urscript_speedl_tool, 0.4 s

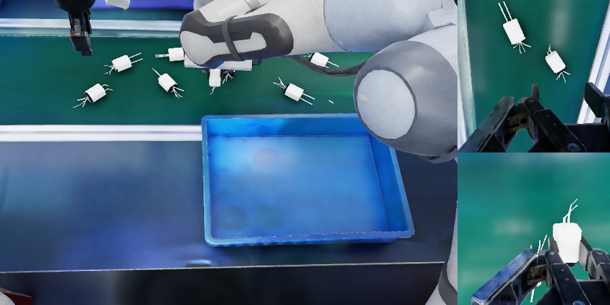R 11 803 615, 1 100 2, -100 1 2, 27. L -262 684 598, -8 100 0, 15 1 -99, 55. Camera 857, 5 89 45, 100 -5 0

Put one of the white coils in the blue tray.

speedl(in_tool([0.160, -0.112, -0.114, 0.00, -0.01, -0.05]), a=5) # right
rq_move(255) # right
speedl(in_tool([0.083, -0.074, 0.160, -0.03, 0.13, -0.58]), a=5) # left
rq_move(97) # left
